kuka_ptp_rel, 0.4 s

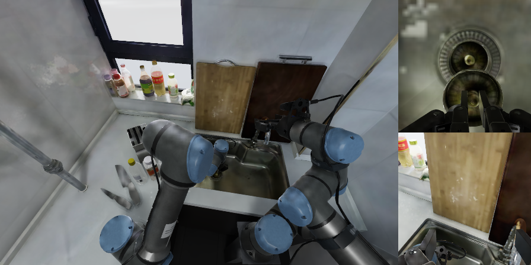R joints -55 -33 -136 -43 73 9, 364 -279 617, 83 23 -50, 27 -96 0, 87. L joints -123 -128 -113 -27 91 -31, 401 -130 87, 3 0 -100, -3 -100 0, 15. Camera -113 -9 1079, 66 0 -76, 0 -100 1

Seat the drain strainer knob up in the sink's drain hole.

R: GRIP(87.6)
L: PTP_REL {A1 1.34, A2 -6.14, A3 3.63, A4 2.53, A5 -0.03, A6 1.33}
L: GRIP(0.3)
